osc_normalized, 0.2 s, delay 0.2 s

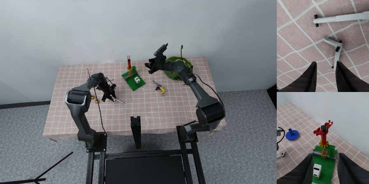R 372 -87 304, 60 62 -50, 72 -69 0, 32. L 272 167 59, -22 -27 -94, 83 -55 -4, 23. Camera -187 8 1011, 46 -2 -89, -8 -100 -2

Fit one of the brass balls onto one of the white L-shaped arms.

[0.000, 0.000, 0.000, 0.000, 0.000, 0.000, 0.36, 0.000, -0.023, -0.033, -0.033, -0.004, 0.000, 0.51]
